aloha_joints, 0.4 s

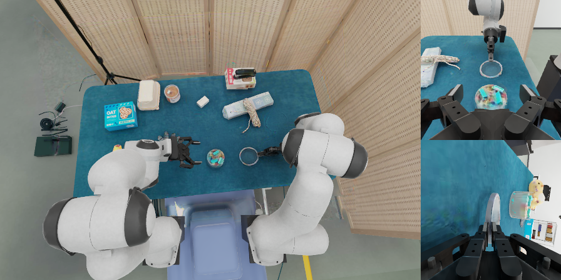R joints -5 34 -22 -131 61 99 54, 378 -258 33, -8 88 -46, -4 46 89, 5. L joints 13 -3 -12 -159 -83 113 109, 352 64 172, 7 -90 -42, -100 -8 0, 85. Camera 75 20 1170, 32 -1 -95, -2 -100 0
[0.234, -0.057, -0.209, -2.776, -1.441, 1.979, 1.899, 1.00, -0.086, 0.596, -0.387, -2.293, 1.058, 1.727, 0.940, 0.06]

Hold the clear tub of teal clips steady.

[0.234, -0.056, -0.209, -2.775, -1.439, 1.978, 1.899, 1.00, -0.087, 0.600, -0.381, -2.293, 1.064, 1.741, 0.938, 0.00]
